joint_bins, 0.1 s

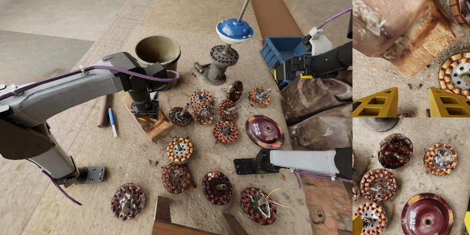R joints -12 78 98 -83 -5 -12, 277 -445 315, 46 -1 -89, 1 -100 1, 93. L joints -55 113 106 -82 6 -46, 199 80 166, -8 -7 -99, -15 -98 8, 26. Camera -33 -5 617, 45 -5 -89, -5 -100 3

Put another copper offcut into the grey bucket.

128 128 128 128 128 128 255 124 125 117 133 131 119 72
